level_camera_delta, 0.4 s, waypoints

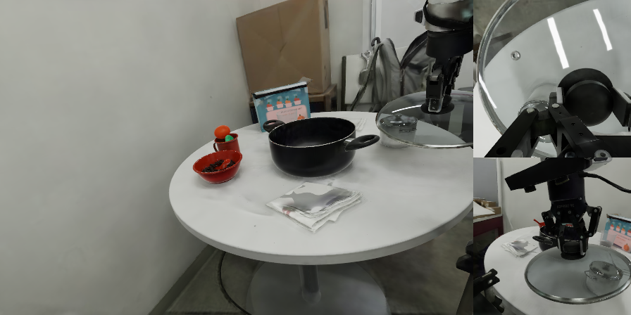R 438 195 536, 14 97 20, -78 23 -58, 47. Camera 345, -9 40 91, 98 21 0

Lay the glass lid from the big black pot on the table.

R435555444498501496460
